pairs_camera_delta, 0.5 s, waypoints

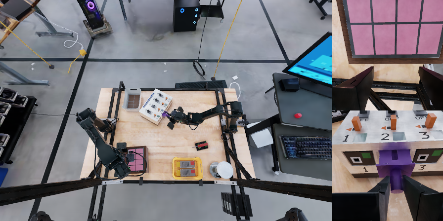R 18 44 1055, -71 -15 69, 51 -79 35, 16. L -254 300 829, 0 39 92, 8 92 -39, 58. Camera 1054, 0 -40 -91

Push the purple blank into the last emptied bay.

R: position x=-8 y=-4 z=+2 rotation rx=+0.1 ry=-0.3 rz=+0.0 grip=-15 | L: position x=+1 y=+0 z=+0 rotation rx=-0.1 ry=+0.0 rz=+0.3 grip=+1
